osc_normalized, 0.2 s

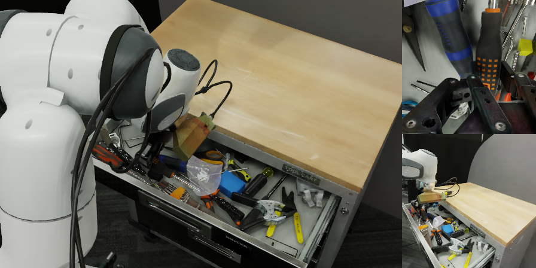R 454 194 -68, -10 25 -96, -99 -5 9, 31. Camera -143 -313 889, 57 35 -74, 52 -85 0

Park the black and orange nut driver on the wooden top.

[0.016, -0.019, 0.287, -0.060, -0.015, -0.064, 1.00]
